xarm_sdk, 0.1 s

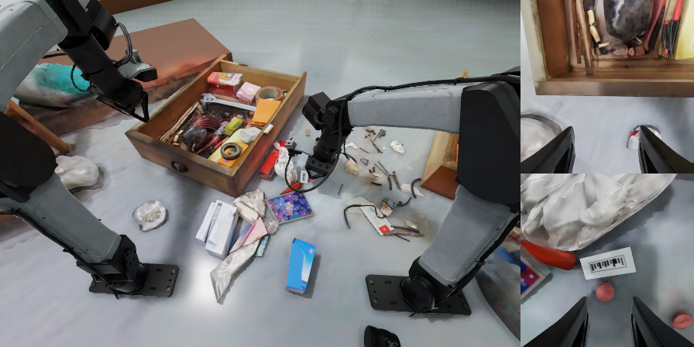R 309 -125 43, 9 13 -99, 94 -33 4, 35. L 341 348 228, 20 1 -98, -39 -91 -9, 52. Camera -86 -7 557, 60 7 -80, 6 -100 -4
right.set_servo_cartesian([309.1, -125.1, 43.5, 177.8, -8.8, 70.9])
right.set_gripper_position(304)
left.set_servo_cartesian([340.7, 347.6, 228.4, -174.6, -10.0, -24.2])
left.set_gripper_position(446)

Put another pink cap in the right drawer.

right.set_servo_cartesian([306.3, -128.1, 22.2, 179.8, -6.1, 70.6])
right.set_gripper_position(299)
left.set_servo_cartesian([340.7, 347.5, 228.3, -174.6, -10.0, -24.1])
left.set_gripper_position(448)
